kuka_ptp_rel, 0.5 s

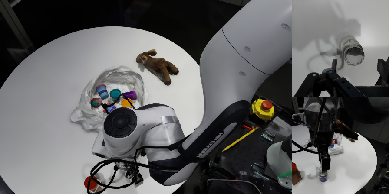R joints 13 23 21 -126 -16 148 -15, 453 319 115, 0 0 -100, -87 50 0, 71. Camera 304 468 866, 28 -47 -84, -86 -51 0

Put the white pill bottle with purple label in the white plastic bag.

PTP_REL {A1 1.70, A2 6.33, A3 -2.49, A4 1.62, A5 -4.27, A6 4.35, A7 2.95}
GRIP(71.2)
